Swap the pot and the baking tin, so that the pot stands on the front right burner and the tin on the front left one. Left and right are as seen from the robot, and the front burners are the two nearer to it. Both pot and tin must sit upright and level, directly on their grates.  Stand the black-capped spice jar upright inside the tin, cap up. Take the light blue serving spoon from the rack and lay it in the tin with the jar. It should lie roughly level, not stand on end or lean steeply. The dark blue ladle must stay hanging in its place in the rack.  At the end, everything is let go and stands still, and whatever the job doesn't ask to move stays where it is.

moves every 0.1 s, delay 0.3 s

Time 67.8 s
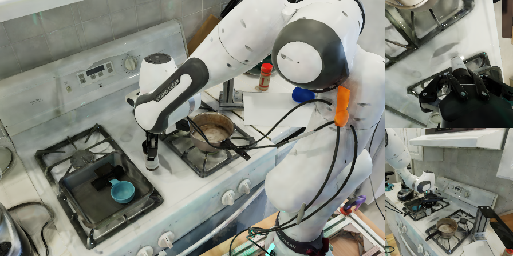C543 R464699434487599497513499401045e551567379

R489457479
R482473470
R467487456
R456495446
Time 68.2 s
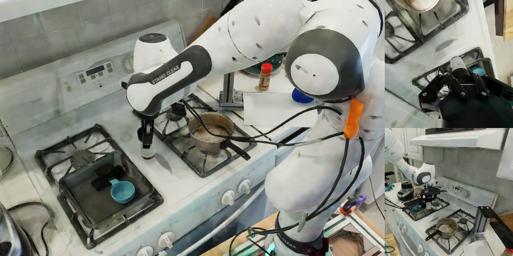C543 R461685434487599498513499401045e554566372

R447498439
R441500438
R442501445
R445502452
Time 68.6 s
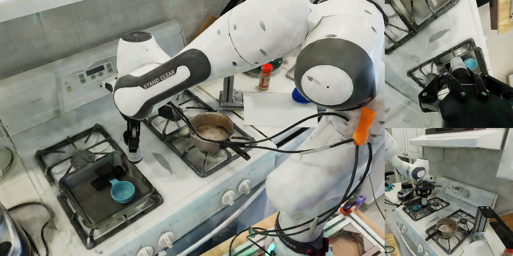C543 R452679422486599498514500401045e554566368

R454508464
R462514473
R472530483
R479544489
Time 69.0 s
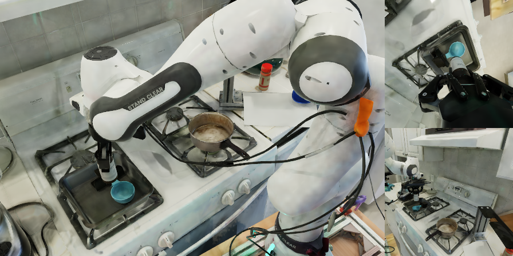C543 R436679404487599498514500401045e549567372

R485551494
R489552496
R492543498
R495534498
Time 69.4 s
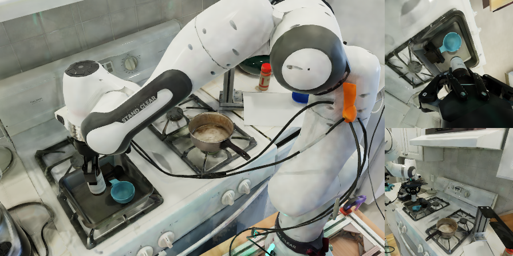C543 R429686398488599498514500401045e543569381

R496521498502501502490
R497511498503501502490
R498504498503501502520
R499501499504501502520
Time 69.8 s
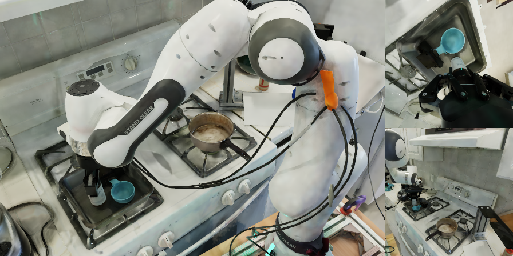C543 R427698398488599496513497401045e537573389

R499501499504501502520
R500502500504501501512
R502502499
R503502500
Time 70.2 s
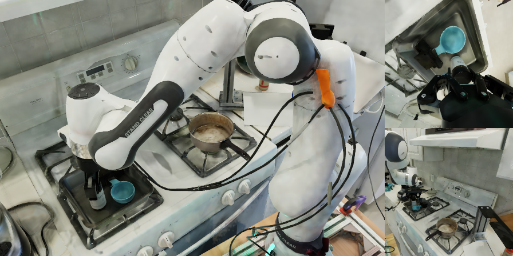C543 R427699398488599496513497401057e536574390

R504501501
R504501502
R504500501
R503499501
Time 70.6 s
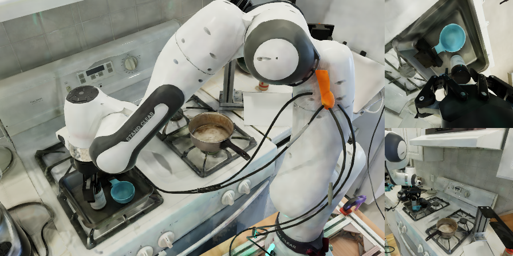C543 R426700397487599498513500401065e535574389

R502499500
hold
hold
hold
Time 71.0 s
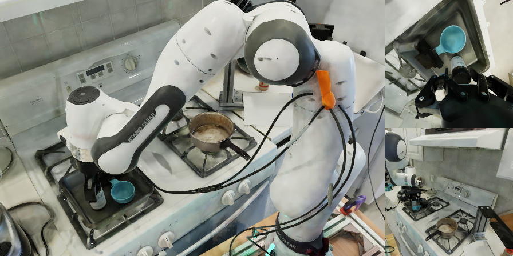C543 R427700398487599499512501401065e535574389

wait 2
R501491499
R502482500
R505464500
R509448499
R517444493
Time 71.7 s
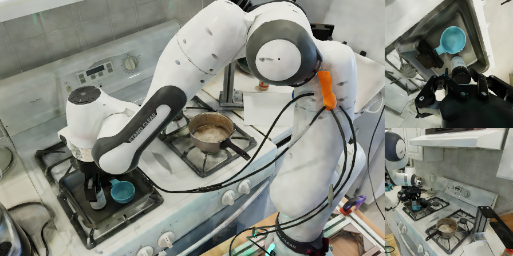C543 R427699398487599500512501401065e537573388

R522445487
R530455475499498498500
R537466466499498498500
R537478468499497498500
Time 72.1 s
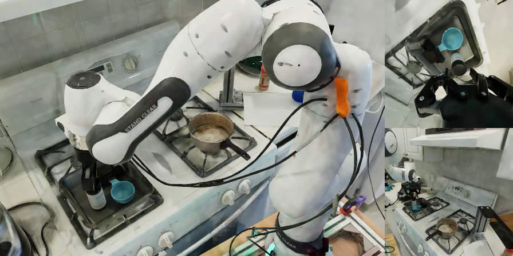C543 R427687398485599500511502401065e542570381

R534484472499497498500
R524490481499497498500
R516495488498498498500
R509498492498498498500
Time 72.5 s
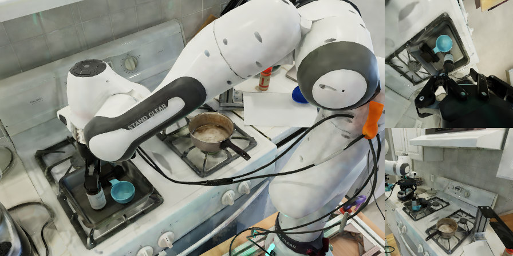C543 R434677390485599500511502401065e552567367

R505500493497497498500
R503501493496497498500
R503500492496497498500
R502499494497498499500
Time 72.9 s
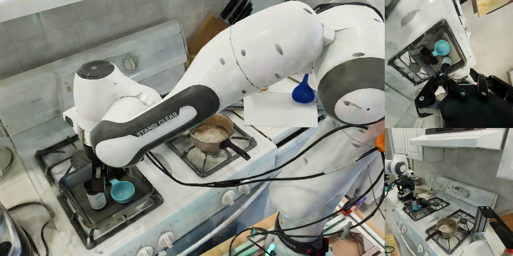C543 R439675388485599502510504401065e556566361

R500499496
R499498498
R499498499
R499498499
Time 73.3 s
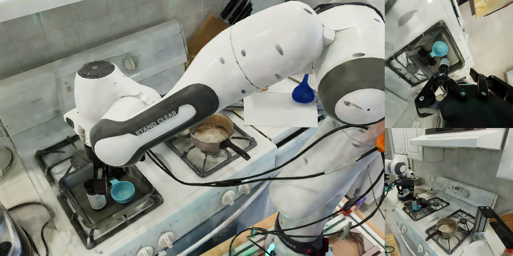C543 R440675386486599499512501401065e557566361

R498498500
R498498500
R498499500
hold
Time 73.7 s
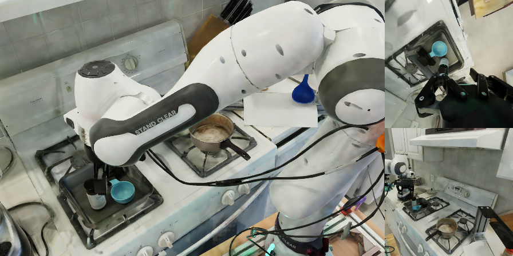C543 R440675386486599499513501401065e557566360

hold
hold
hold
hold
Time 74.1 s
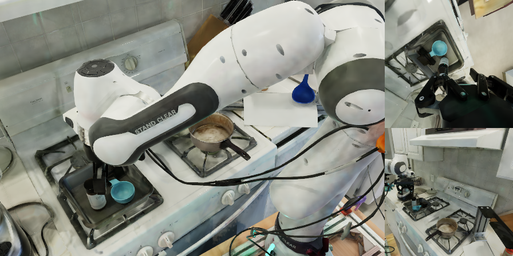C543 R439675386486599499513501401065e557566360

hold
hold
hold
hold
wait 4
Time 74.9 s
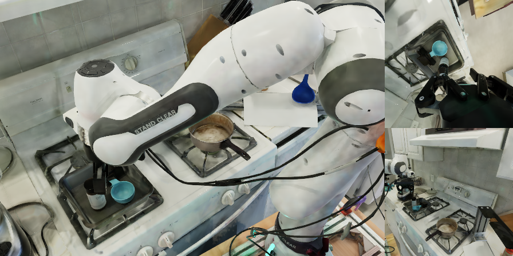C543 R440675386486599499513501401065e557566360

hold
hold
hold
hold
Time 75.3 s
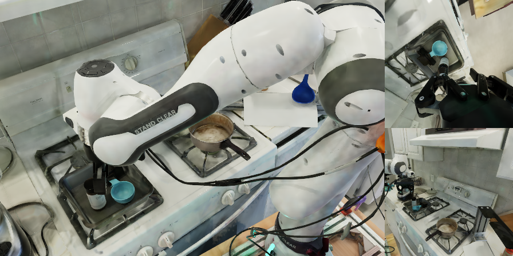C543 R440675386486599499513501401065e557566360

done
